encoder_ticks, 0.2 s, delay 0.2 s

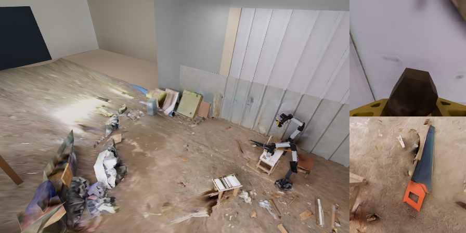R joints -13 78 98 -84 -6 -11, 275 -314 305, 46 -1 -89, -2 -100 0, 94. L joints -5 113 82 -64 16 -73, 340 192 55, -10 -26 -96, 93 -36 0, 30. Camera 1019 2453 2089, 32 -75 -58, -92 -39 0
1898,2931,3165,1096,1985,1922,94,1997,3332,2979,1324,2225,1219,30

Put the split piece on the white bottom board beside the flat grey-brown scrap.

1898,2931,3165,1096,1985,1922,94,1994,3356,2960,1366,2239,1215,44
